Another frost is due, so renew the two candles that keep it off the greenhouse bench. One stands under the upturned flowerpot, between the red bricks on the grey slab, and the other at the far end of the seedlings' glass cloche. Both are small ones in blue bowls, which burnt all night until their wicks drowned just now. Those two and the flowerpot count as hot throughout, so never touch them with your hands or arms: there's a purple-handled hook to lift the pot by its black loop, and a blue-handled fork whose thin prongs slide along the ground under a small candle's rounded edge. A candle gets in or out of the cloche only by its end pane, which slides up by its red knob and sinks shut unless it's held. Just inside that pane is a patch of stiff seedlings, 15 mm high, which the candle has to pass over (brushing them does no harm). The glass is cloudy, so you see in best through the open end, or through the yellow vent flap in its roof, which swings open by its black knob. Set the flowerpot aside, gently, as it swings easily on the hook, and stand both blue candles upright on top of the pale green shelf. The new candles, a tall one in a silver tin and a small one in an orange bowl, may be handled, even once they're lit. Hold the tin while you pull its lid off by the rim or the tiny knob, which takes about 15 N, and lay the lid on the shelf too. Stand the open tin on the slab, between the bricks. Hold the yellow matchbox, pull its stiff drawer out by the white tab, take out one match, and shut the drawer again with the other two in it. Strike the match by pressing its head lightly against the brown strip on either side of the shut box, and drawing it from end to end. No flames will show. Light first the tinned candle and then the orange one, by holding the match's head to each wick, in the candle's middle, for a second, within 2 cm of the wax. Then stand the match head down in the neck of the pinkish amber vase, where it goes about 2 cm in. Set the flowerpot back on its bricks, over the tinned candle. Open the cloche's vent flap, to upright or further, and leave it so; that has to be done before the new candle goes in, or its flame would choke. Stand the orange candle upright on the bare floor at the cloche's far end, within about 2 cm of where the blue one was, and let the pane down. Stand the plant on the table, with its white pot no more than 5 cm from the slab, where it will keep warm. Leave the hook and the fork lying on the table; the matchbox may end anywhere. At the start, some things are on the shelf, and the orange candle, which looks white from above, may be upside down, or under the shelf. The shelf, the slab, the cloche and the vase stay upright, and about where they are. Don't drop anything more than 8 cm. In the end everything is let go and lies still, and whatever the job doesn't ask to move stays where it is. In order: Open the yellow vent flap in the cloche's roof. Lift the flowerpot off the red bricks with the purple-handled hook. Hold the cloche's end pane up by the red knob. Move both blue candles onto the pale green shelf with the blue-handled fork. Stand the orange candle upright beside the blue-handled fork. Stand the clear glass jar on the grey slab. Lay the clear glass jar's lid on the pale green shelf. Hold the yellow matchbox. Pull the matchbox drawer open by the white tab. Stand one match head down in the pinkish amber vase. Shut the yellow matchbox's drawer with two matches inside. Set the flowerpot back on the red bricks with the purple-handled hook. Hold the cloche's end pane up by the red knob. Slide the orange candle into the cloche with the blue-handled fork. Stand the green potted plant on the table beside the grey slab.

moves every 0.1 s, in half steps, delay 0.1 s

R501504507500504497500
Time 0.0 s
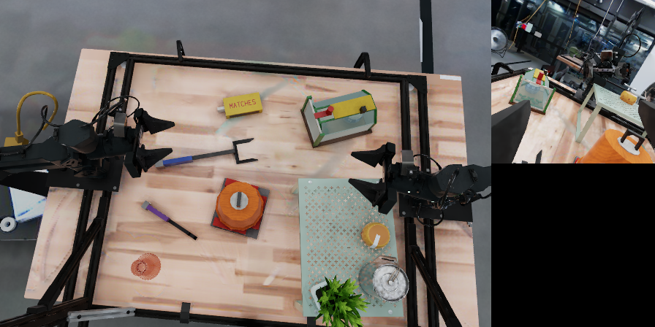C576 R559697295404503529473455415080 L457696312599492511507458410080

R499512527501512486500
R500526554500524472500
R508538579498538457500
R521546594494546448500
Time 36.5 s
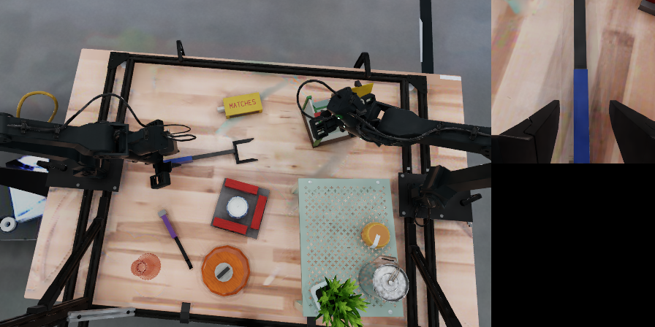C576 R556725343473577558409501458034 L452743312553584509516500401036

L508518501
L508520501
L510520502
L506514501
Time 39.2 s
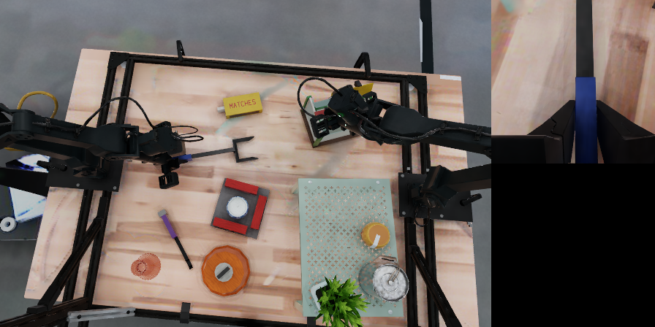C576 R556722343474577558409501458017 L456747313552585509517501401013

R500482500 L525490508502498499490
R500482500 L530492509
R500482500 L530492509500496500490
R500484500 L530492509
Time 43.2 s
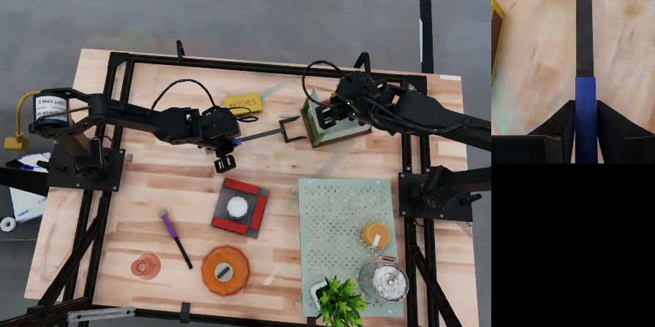C576 R556707343474577558409500458017 L491743323552585514525500403013

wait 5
L529498510
L556496521
L570492525
L547496516
L548496515
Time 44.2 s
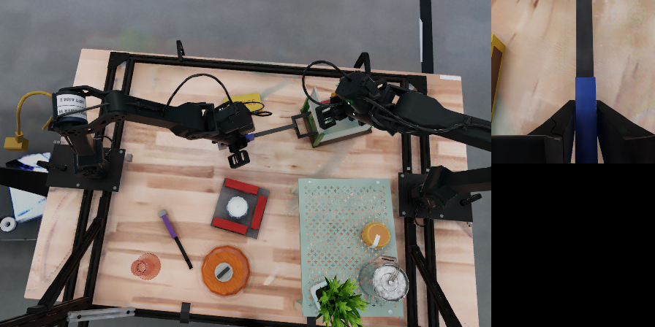C576 R556707343474577558409500458017 L502742326552584514525500403013

L560498516499500498490
L573494520
L547496513
L547494513
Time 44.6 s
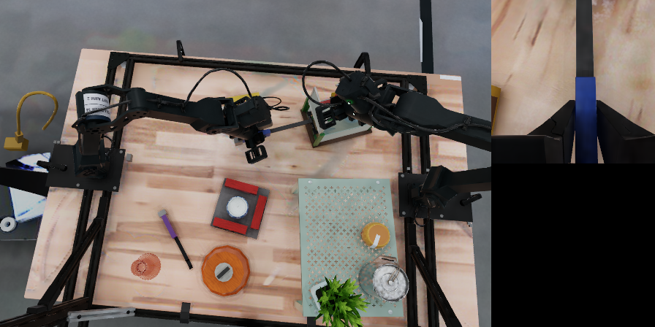C576 R556707343474577558409500458017 L514742330553584513525500403013

L560492516500500503490
L560488516
L544496510
L536506509
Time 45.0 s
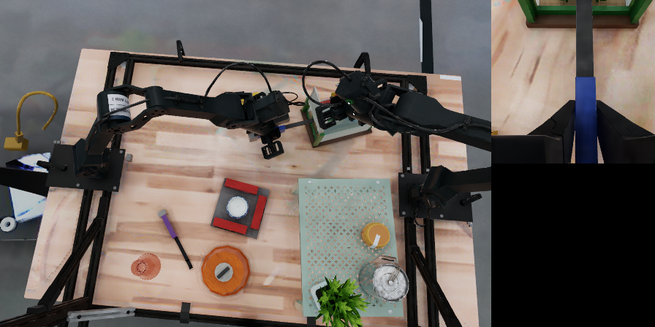C576 R556707343474577558409500458017 L525741332551585513525500403013

L524512507501500502490
L511518504500500503490
L507524502
L511524504
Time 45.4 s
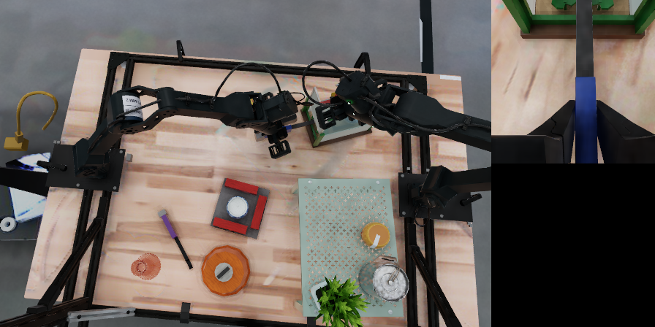C576 R556706343474577558409500458017 L528745333550586513525500403013

L516516507
L524506507
L529498507
L533496509
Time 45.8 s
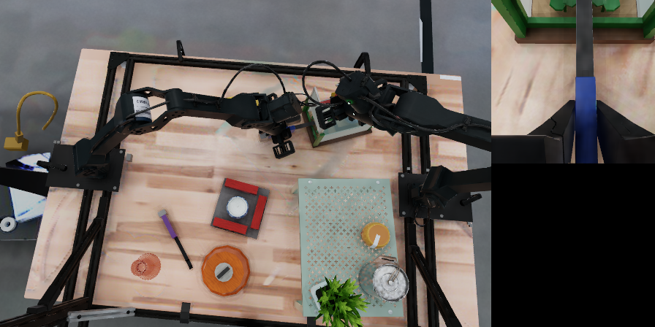C576 R556706343474577558409500458017 L532748334550586513525500403013

L530496509
L526496507
L517498504
L510498502
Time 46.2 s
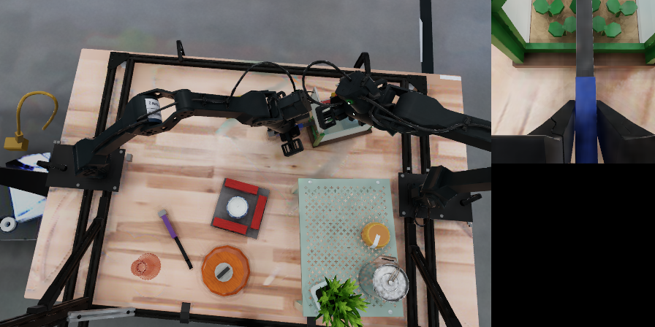C576 R556706343474577558409500458017 L537747336550586513525500403013

L503492503
L501482502
L499474498500500497490
L496468498
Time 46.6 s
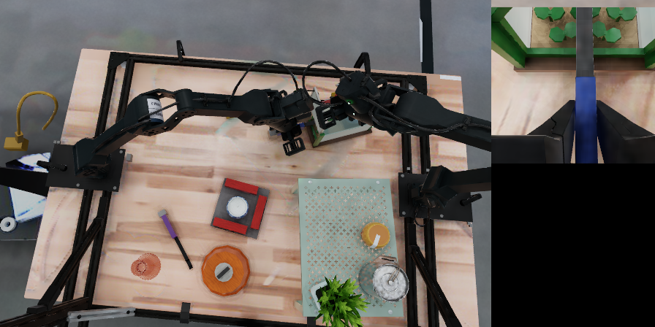C576 R556706343473577558409500458017 L537746336549586513525500403013

L486472496
L474482493
L452496485
L436502482
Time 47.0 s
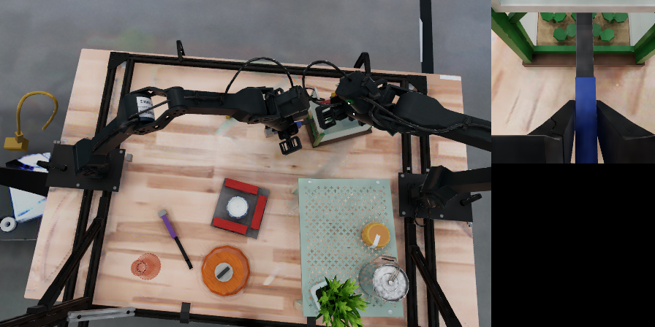C576 R556706343473577558409500458017 L532742334550586513525500403013

L450500487
L449502488
L438500484
L429504480
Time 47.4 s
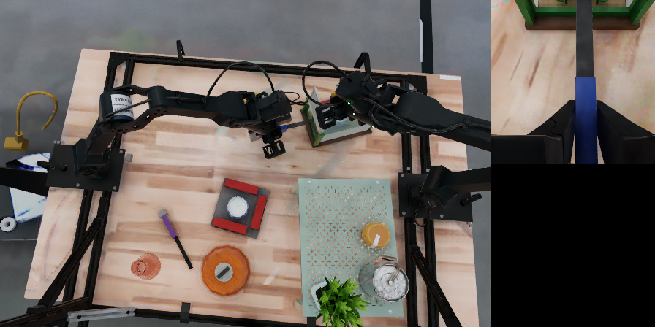C576 R556706343473577558409500458017 L520742331550585513524500403013

L454502488
L456500487
L442500486
L435502484
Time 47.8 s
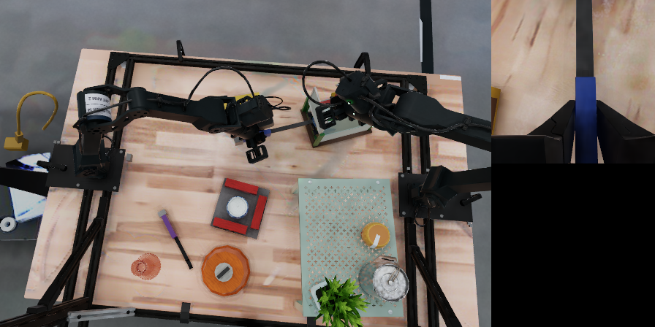C576 R556706343473577558409500458017 L511742329551585513524500403013

L454502488
L463500489
L463500489
L465500490
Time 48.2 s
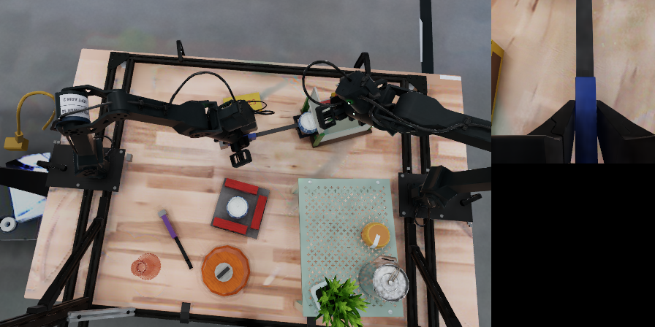C576 R556706343473577558409500458017 L500742326551585513524500403013

L471500493
L478498495
L483498496
L487500497
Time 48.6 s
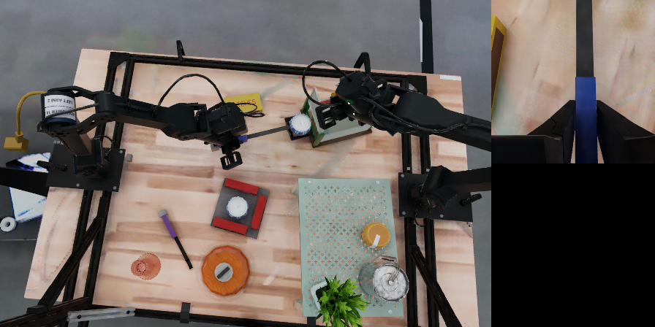C576 R556706343473577558409500458017 L495742325551585513524500403013

L490500498
L490500498
L490498498
L490498498
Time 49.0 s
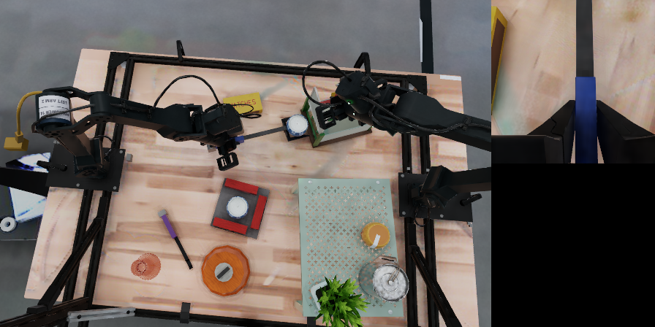C576 R556706343473577558409500458017 L493742324551585513524500403013

L490500498
L496498498
hold
hold
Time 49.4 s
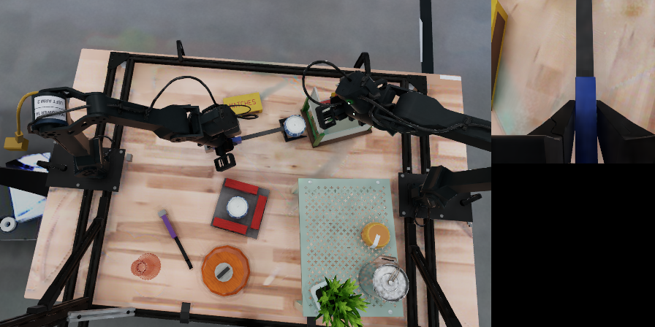C576 R556706343473577558409500458017 L491742324551585513524500403013

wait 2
R501512502
R500524500
R500530500
R498530501
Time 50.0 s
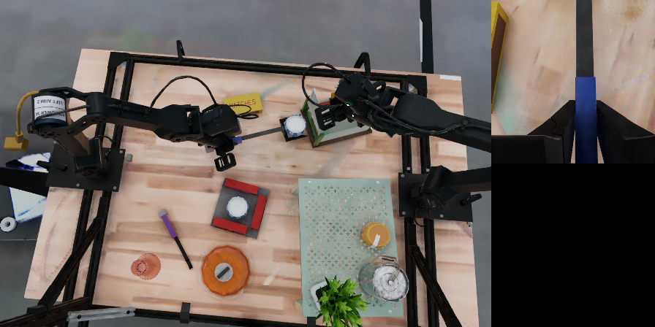C576 R556710343473577558409500458017 L492742324551585513524500403013

R498528501
R500528500
R499524498
R500522500
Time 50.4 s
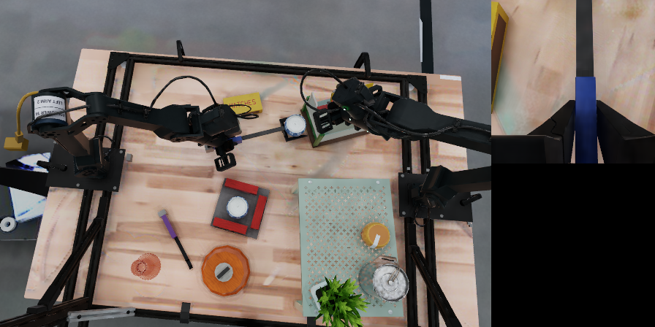C576 R556715343473577558409500458017 L492742324551585513524500403013

R500520500
R500518500
R500512500
R500512500
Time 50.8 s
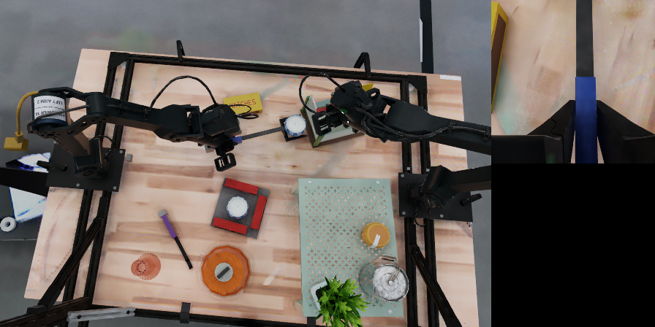C576 R556718343473577558409500458017 L492742324551585513524500403013

R500512500
R500514500
R500512500
R500512500
